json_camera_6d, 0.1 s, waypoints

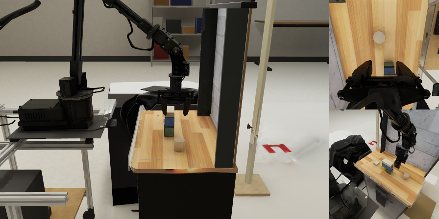R 28 1 751, -1 94 34, -100 -1 0, 45. Camera 359, 0 -94 -35
{"arm": {"position": [0.028, 0.001, 0.751], "rotation": [-0.005, 0.341, -0.940, -1.000, -0.009, 0.002], "gripper": 0.045}}

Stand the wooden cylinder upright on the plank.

{"arm": {"position": [0.036, 0.034, 0.720], "rotation": [-0.025, 0.345, -0.938, -1.000, -0.019, 0.020], "gripper": 0.046}}
